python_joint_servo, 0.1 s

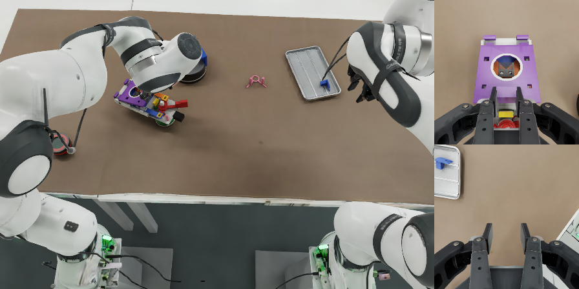R joints -10 -33 10 -139 6 107 63, 383 -384 248, 0 0 -100, -91 -41 0, 40. L joints -19 -4 -19 -133 33 120 -119, 449 236 124, 20 46 -86, 91 -42 -1, 26. Camera -181 9 1031, 44 0 -90, 3 -100 2
right.servo_j([-0.182, -0.572, 0.178, -2.433, 0.109, 1.876, 1.102])
right.gripper.move(0.040)
left.servo_j([-0.328, -0.076, -0.328, -2.328, 0.584, 2.086, -2.070])
left.gripper.move(0.026)

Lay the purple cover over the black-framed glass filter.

right.gripper.move(0.041)
left.servo_j([-0.328, -0.073, -0.325, -2.328, 0.593, 2.083, -2.072])
left.gripper.move(0.000)
